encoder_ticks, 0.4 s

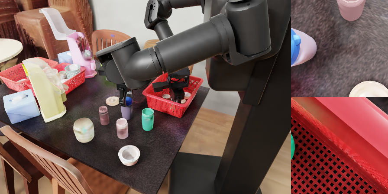R joints 102 -149 -31 -126 -127 -14 -53, 135 -132 14, 0 0 -100, 34 -94 0, 59. L joints 108 166 79 -81 150 26 70, 376 -39 105, 0 0 -100, -17 -99 0, 74. Camera 169 759 700, 12 -81 -57, -99 -14 0
3208,347,1693,612,607,1894,1442,59,3274,3941,2941,1131,3760,2342,2840,74

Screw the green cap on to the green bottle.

3164,365,1697,555,609,1910,1419,48,3275,3826,2946,881,3662,2220,2873,75
